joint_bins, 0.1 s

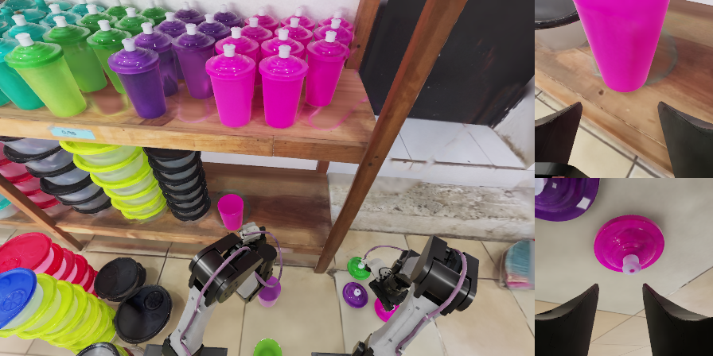R joints -36 122 48 -12 2 -66, 211 -432 -116, 4 -7 -100, 50 -86 8, 49. L joints -39 123 34 74 -69 -12, 376 123 33, 86 50 -9, 50 -87 -2, 87. Camera -55 33 849, 66 0 -75, 4 -100 3

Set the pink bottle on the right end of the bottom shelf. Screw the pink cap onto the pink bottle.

128 128 128 128 128 128 141 128 128 129 128 128 128 255
